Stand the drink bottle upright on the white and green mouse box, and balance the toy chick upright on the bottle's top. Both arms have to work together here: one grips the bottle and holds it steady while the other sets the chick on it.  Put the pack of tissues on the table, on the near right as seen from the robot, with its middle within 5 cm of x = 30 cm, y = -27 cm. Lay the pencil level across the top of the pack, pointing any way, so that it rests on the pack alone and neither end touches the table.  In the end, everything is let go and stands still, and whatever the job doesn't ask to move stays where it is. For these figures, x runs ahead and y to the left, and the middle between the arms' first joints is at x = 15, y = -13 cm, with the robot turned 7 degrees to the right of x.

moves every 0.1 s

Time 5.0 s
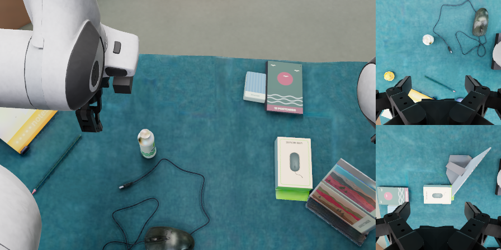C565 R584676336499600503492503400085e577594216 L460678343498600499494499400085e453594225

R498504503 L500500500500500500460
R497508506500500502500 L500500500500500500460
R492517514500501504500 L500500500500500500460
R490523519500501505500 L500500500500500500460
R489526522500501505500 L500500500500500500468
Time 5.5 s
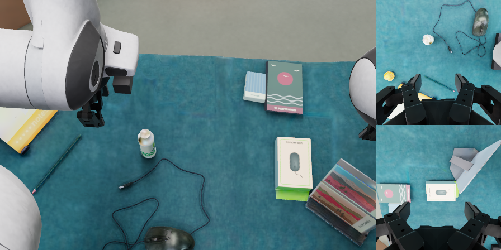C565 R581684342494600503490503400085e578591223 L460678343498600499494499400051e453594225

R489525521500501505500 L500500500500500500477
R489523521500501506500 L497505500500498500486
R489524522500500506500 L494510500500496500494
R489524522501500505500 L488520500500491500500
R489525521501501505500 L485526501500488500500
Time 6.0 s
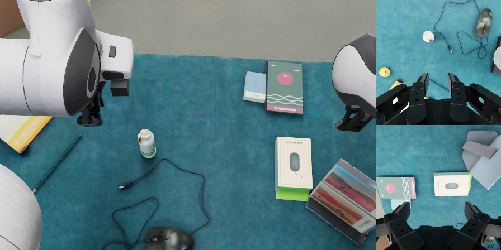C565 R575696352485599504489502401085e580587241 L456684343499600499504499400032e454594226

R488524521500501506500 L483530501500487500500
R490524522500501506500 L483530501501487500500
R490524523500501505500 L483530501501487500500
R489524521501501505500 L483530501500487500500
R488524521501501506500 L483530501500487500500
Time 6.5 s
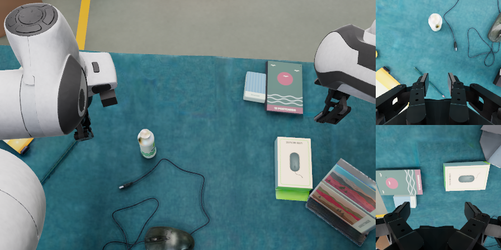C565 R570709363476597505486501401085e580586259 L448700343500600499529499404032e457591233

R489525522501501506500 L483529502500487500500
R489525522500500505500 L483529501500488500500
R489524522501500505500 L482529501500487500500
R489523523501501506500 L482529501501487501500
R489524523501501506500 L482530501501487501500
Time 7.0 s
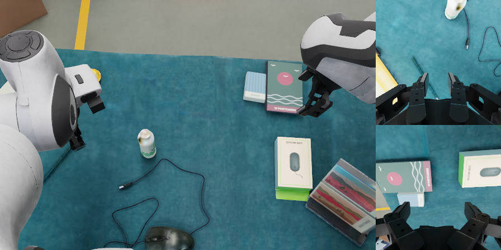C565 R564722373466594506485501401085e578590278 L438715343500600499552499414032e457587246

R488524523500501505500 L483530501500487500500
R487523524501501505500 L481529501500487500500
R487521525501501505500 L480528501500487500500
R488520525501501506500 L480527501500487500500
R493512515500500504500 L488516501500493500500
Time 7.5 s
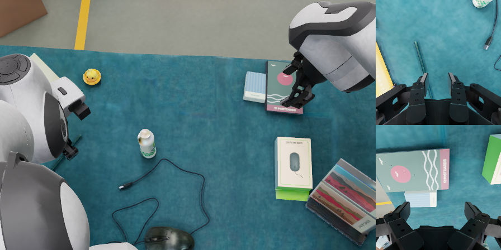C565 R558733385459591507483500401085e576597294 L429729343500600499570499429032e453586263

R493510514501500503500 L489513502501494500500
R492508514501501503500 L488512501501491500500
R490512517501501504500 L485518500500491500500
R496510510 L491512501500496500500
R497504509 L494505503500497500500
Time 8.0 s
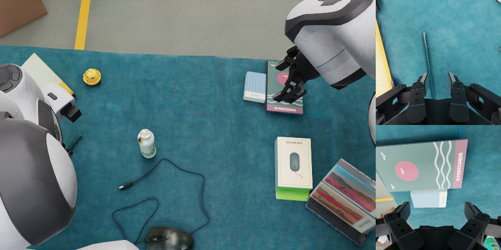C565 R555737391455589509482500402085e576602301 L424735343500600500578499437032e450587272

R495501508500500502500 L493504501500496500500
R494504509 L491507500500496500500
R497506508 L492507501500496500500
R497504507500500502500 L494505501500496500500
R496503506 L494504501
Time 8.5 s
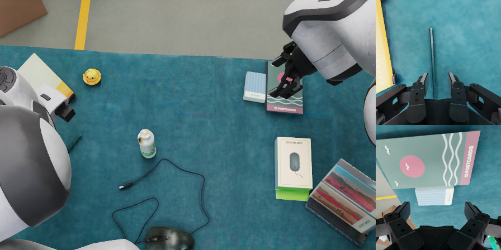C565 R553738395453588509482500402085e576604304 L421738343500600500582499443032e448587275

R497504506 L493505501500497500500
R497504506500500501500 L493506500500497500500
R497502504 L496504501
R499501502
hold
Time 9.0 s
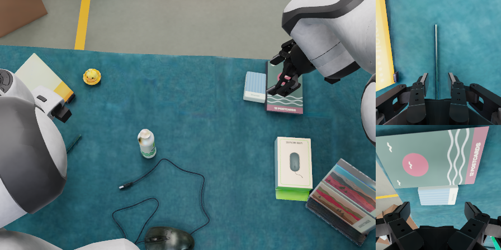C565 R552739396452587509482500402085e576606305 L419739343500600500584500445032e447588278

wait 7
R498504500
R496507500
R492516501 L500503500
R490522503 L499507500
R493516502 L499506501
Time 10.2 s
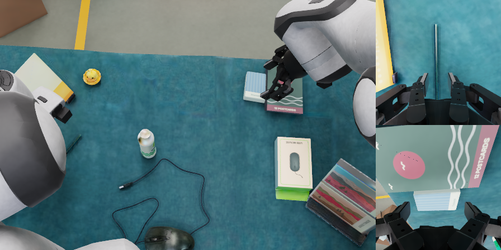C565 R549746397451587508482499402085e575609309 L418741343500600499584499445032e446589280

R495511502 L498511502
R495506502 L498514502500501500500
R494510501 L498517501
R496510501 L499514501
R498505502 L499509501
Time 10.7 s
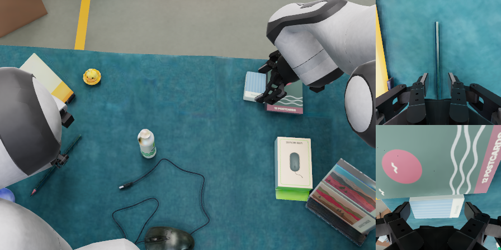C565 R547751397451587508482499402085e574612312 L418748343501600499583499444032e443591288

R498501502 L499508501
R498503500 L499507501
R498505500 L499507501
R498504501 L499507500
R498503501 L499507500
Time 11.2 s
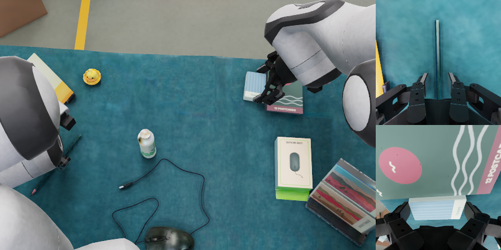C565 R546752397451587508482499402085e574613313 L418752344501600499583499444032e442593292

L499504500
hold
hold
hold
hold
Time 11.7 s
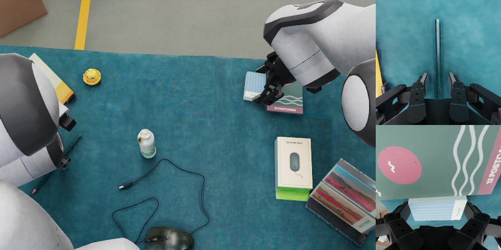C565 R545752397451587509482500402085e574613313 L418752344501600499583499444032e441594294

hold
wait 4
R500499500500500500460 L500500500500501500468
R500499500500500500460 L500500500500501500468
R500499500500500500460 L500500500500500500472
R500500499500500500460 L500499500500500500480
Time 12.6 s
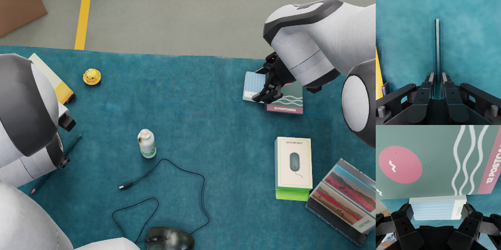C565 R546752398451587509482500402072e573613313 L418752344501600499583499444010e441594293

R500500500500500500460 L501499500500500500489
R500500500500500500460 L501500500500500500492
R500494500 L500494500500500500492
R500488500 L500488500500500500492
R500471500 L500472500
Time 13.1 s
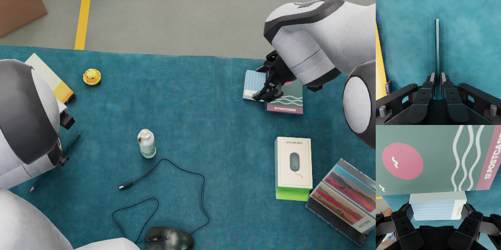C565 R545749398451587509481500402072e573612311 L418749344500600500583499444008e443592290

R500460499 L500461499
R500472499 L500473499
R501493498 L501493498
R501508499 L501507499
R501503502 L500503501
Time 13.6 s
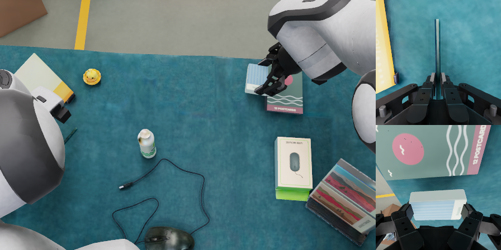C565 R546741397451587509482500402072e574607307 L418741343500600499583499444008e446588280

R500497503 L500498502
hold
R501502498
hold
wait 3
R498500495500498500490
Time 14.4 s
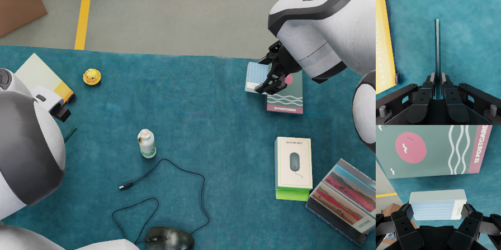C565 R545740397451587509482500402072e574606306 L418740344500600499583499444008e446588279

R496499489500495500490
R491497477500491500490
R488494469500488500490
R487493465500486500490
R487495466500486500490
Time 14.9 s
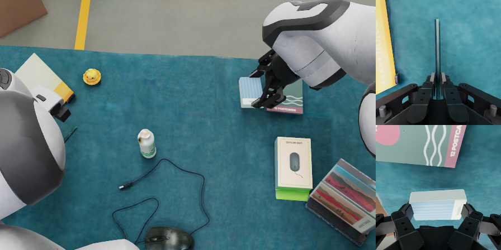C565 R540739384451587498502500400072e573603301 L418740344500600499583499444008e446588279

R487497467500487500490
R486497467500487500490
R485498468500486500490 L504499501500501500492
R484498468500486500490 L509498503500502500492
R486500468500486500490 L520494506500504500492
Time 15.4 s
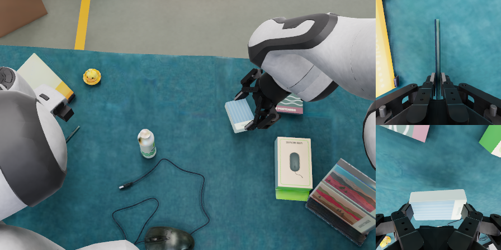C565 R532738367453587485528499404072e572599296 L420740345501600499581499442008e447588279

R487500466501486500490 L528491508500506500492
R491499466500485500490 L532489509500506500492
R492499465500485500490 L530489510500506501492
R495499466500485500490 L527488511500506501492
R497500465501485500490 L526486513500506500492
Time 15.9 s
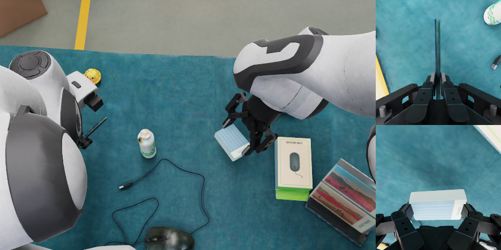C565 R527739350458587473554499416072e570596290 L436735351500600500574500432008e452587275

R501500464500484500490 L525484512500506500492
R503500464500484500490 L526483511500506500492
R506500465500485500490 L527482507500507500492
R508499465501485500490 L527482505500507500493
R511499466500485500490 L527482500500507500493
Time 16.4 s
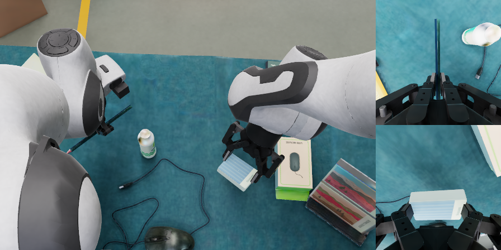C565 R530739331468587462576499435072e570593283 L450726355500600500564500423007e455586268

R513499467500486500490 L527482497500507500493
R515500468500486500490 L527482492500507500493
R516501467501486500490 L526483489500507500493
R516503468500486500490 L524484484500507500493
R515506468500486500490 L523484482500506500493
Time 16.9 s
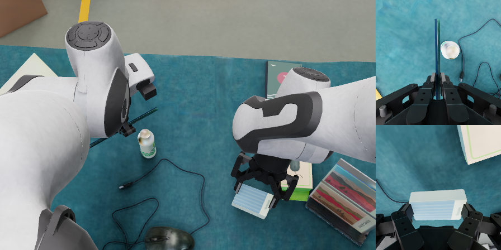C565 R538740314479586454591499458072e571590276 L464717351500600499553499415007e457586256

R514509469500486500490 L523486480500506500493
R512510470501486500490 L524490480500506501493
R507506482501492500490 L514496488500504501493
R506506485501494500490 L512499491500503500493
R506506485501492501490 L513501492500503500493
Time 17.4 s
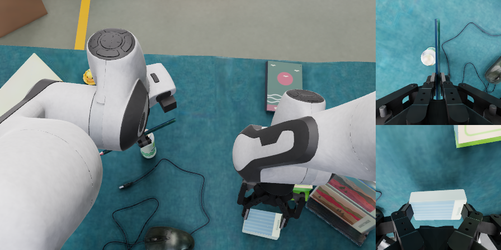C565 R542744302488586451597500476072e570589274 L474714344500600499545499411007e457587245

R508508480501492500490 L518501489500503500493
R504505489501495500490 L510500492
R502505495 L506500495501502500493
R501508497500498500490 L506501495
R502510495 L509502494500502501493
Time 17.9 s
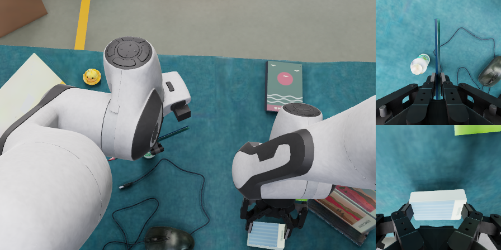C565 R544748297492586450599499483072e569590275 L480714340500600499540499409007e457588243

R501509496501498500490 L506501495
R501506497 L505501497500501500493
R501506496500498500490 L505501497
R500507496 L506501496501501500493
R500507498 L504501497
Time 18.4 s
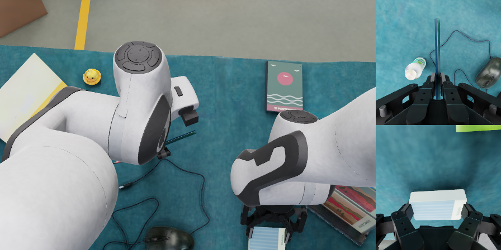C565 R545751296494586450599499486072e568591279 L483715339501600499538499408007e457588243

R500504499 L502501498
hold
hold
hold
hold
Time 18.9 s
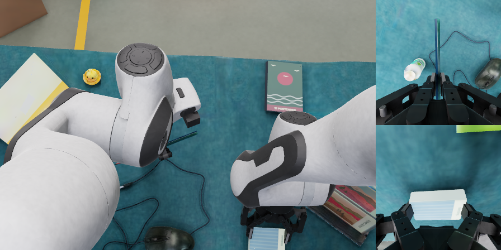C565 R545752295494586450599499486072e568591280 L484715338500600499538499408007e457588243

hold
hold
hold
hold
hold
R500500500500499500514
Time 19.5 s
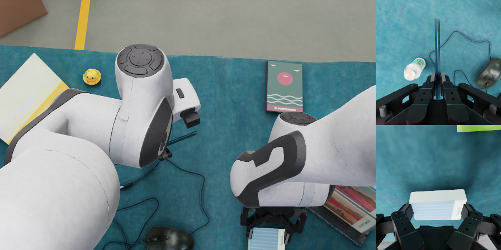C565 R545752295494587450599500486072e568591280 L484715338500600500539500408007e457588242

R500499500500499500513
R500499500500500500513
R500499500500500500507
R500491499
R500482500
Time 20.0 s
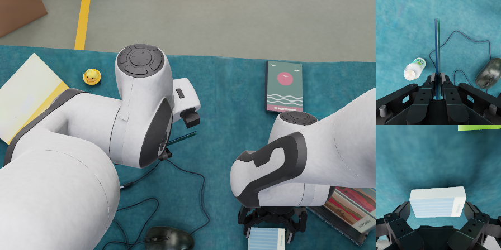C565 R545750295493587450599500487085e568591277 L484715338500600500539500408007e457588242

R496471505
R493467508
R492469510
R494477518
R496484526
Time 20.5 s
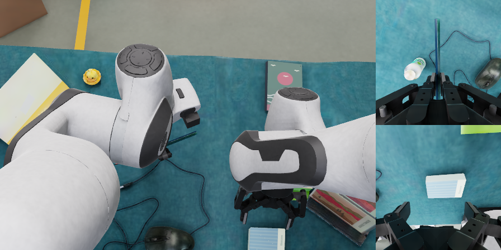C565 R541735302493587451599500487085e572587264 L484715338500600500539500408007e457588242

R499489533
R500492533
R501493533 L505500498500501500493
R501492533 L510501496
R503492533 L521503491500502500493
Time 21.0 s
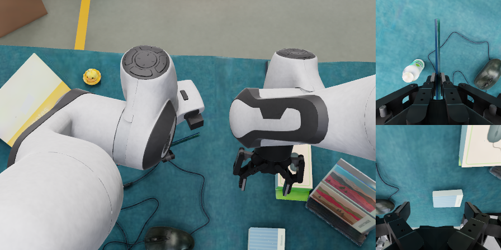C565 R541731319493587451599500487085e572589272 L486715337500600500537500407007e457588242

R504492533 L528505488
R506493533 L532506486500502500493
R506492533 L531506487
R508492533 L531506487499501499493
R508492532 L532506487499502499493
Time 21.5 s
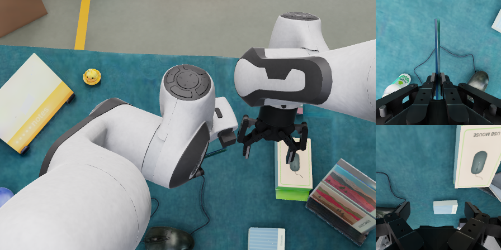C565 R544726336493587451599500486085e572591281 L501718330499600500534500406007e457588243

R510492532 L531507486
R511492532 L531507485500502499493
R513492531 L530507484
R513492531 L530508484500502500493
R514493528 L529508483
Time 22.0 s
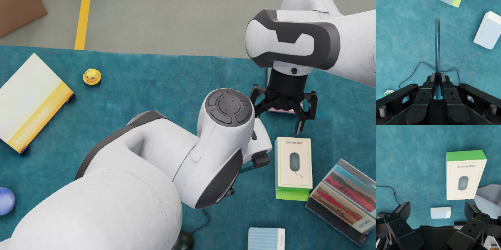C565 R550722352493587451599500486085e574595289 L516721321499600500530500405007e460587247

R513494527 L529508483500502499493
R513498520 L528509481
R513501515 L527510480499502499493
R512503508 L526511479
R510502507 L525511479499502500493
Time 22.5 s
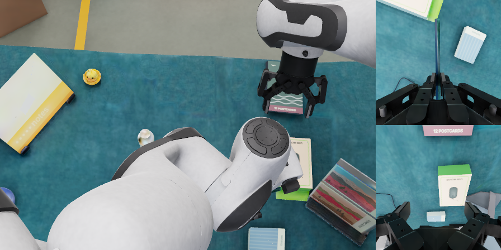C565 R556721360493587451599500486085e575597294 L529726311500600499527500404007e464587253

R507502505 L522515479
R506502505 L522518480500502500493
R505502503 L521521483
R504501503 L521522484500502499493
R502500501 L513513492
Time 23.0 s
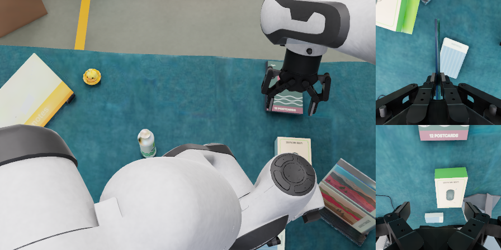C565 R558722362493587451599500486085e575598295 L539735301500600500523500403007e471588264

L511511493
L511511493
R502501501 L515515488499501500493
L510510494
L504507501
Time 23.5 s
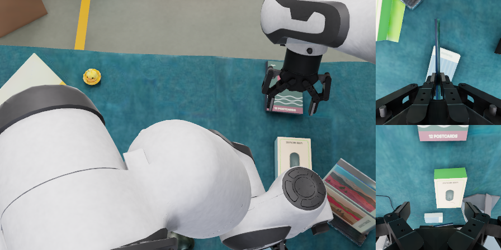C565 R558722362494586450599500487085e575598295 L544740297500600499522499402007e475590275

L502508500
L503512497
L503510499
L503508501
L502507499
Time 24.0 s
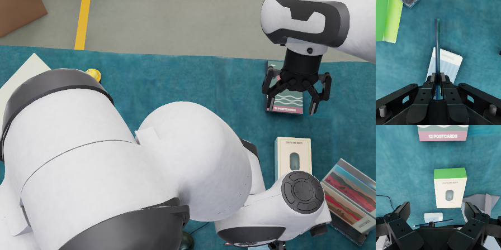C565 R558722362494586450599500487085e575598296 L544745297500600499522500402007e478592281

L503508498
L502507499
L502504500
L502502500
hold
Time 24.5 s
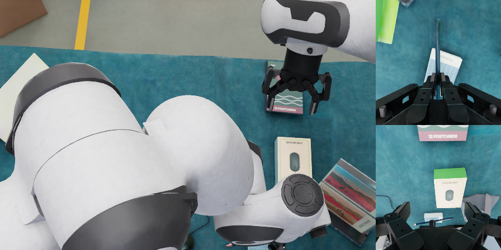C565 R559722362494586450599500487085e575598296 L545747296500600499522499402007e479593283

hold
hold
hold
L501501500500501500540
L500500500500501500540
L500500500500500500540
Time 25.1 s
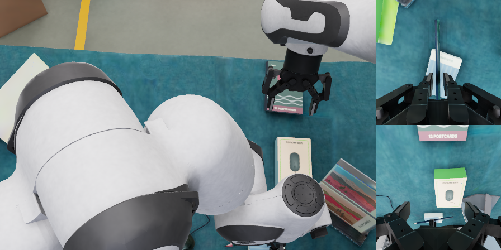C565 R559722362494586450599500487085e575598296 L545747296500600499521499402022e479593283

L500500500500500500540
L498494503500500500540
L497488506500500500540
L491482517501500500533
L486482523501500500525
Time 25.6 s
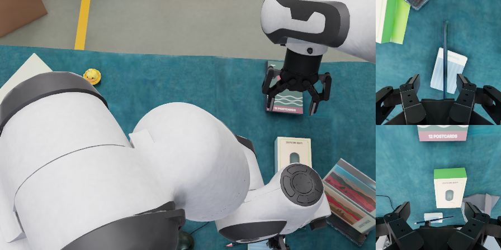C565 R559722362494586450599500487085e575598296 L543742301500600500522500402063e476591278

L484484527500500500517
L484485526499500501509
L485486526
L485487527
L484491529500499500500
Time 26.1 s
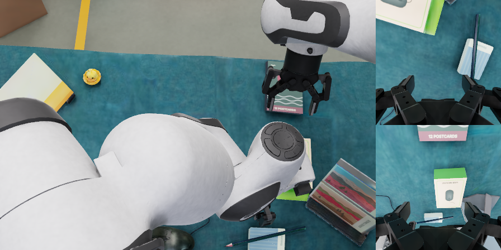C565 R559722362494586450599500487085e575598296 L536735316500600500523500403076e471588271

L484494529
L484496530
L484498530
L483500530
L483501529
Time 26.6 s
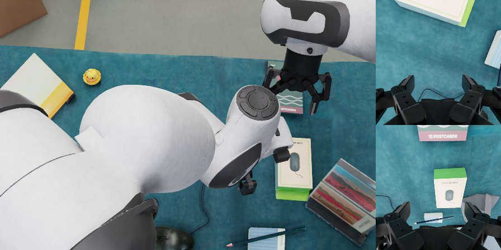C565 R559722362494586450599500487085e575598296 L527733332500600499523500403076e469588275

L482500528500499500500
L481500528
L481500528
L480500528
L480500527
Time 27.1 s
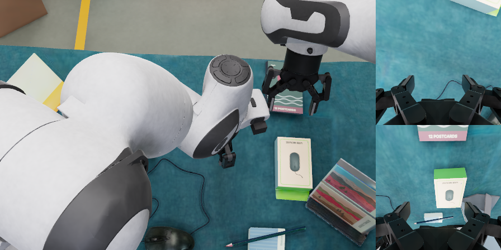C565 R559722362494586450599500487085e575598296 L517733347500600500525500403076e467589281

L479500526
L479501526500499500500
L477500526
L477500525
L477500524
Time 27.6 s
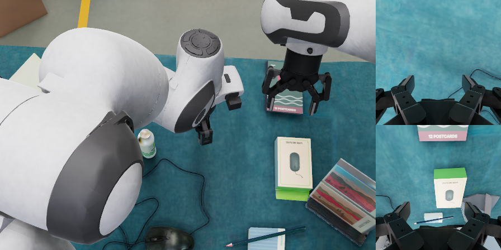C565 R559722362494586450599500487085e575598296 L505733360500600500526500403076e463591287

R494501500499502500500 L476500524
R489501499498504500500 L475501523
R477503499496507501500 L474500523500499500500
R470505499494510502500 L475500522
R466506499493511502500 L474500521
